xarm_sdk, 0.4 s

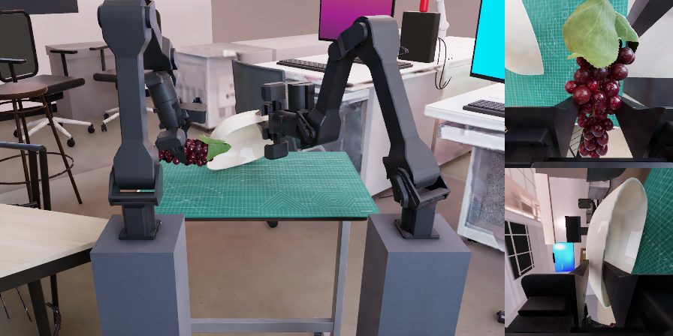R 429 28 184, 84 54 -10, -8 -5 -100, 15. L 308 209 128, 12 -24 -96, -99 0 -12, 41. Camera -744 51 509, 93 0 -37, 0 -100 0
right.set_servo_cartesian([428.9, 28.0, 183.7, -95.6, -0.1, -57.1])
right.set_gripper_position(151)
left.set_servo_cartesian([307.7, 209.1, 127.7, -173.0, -13.9, -91.6])
left.set_gripper_position(407)

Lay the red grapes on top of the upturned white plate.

right.set_servo_cartesian([422.0, 23.7, 172.0, -99.0, 0.0, -57.1])
right.set_gripper_position(154)
left.set_servo_cartesian([307.7, 209.0, 127.6, -173.1, -13.9, -91.6])
left.set_gripper_position(321)
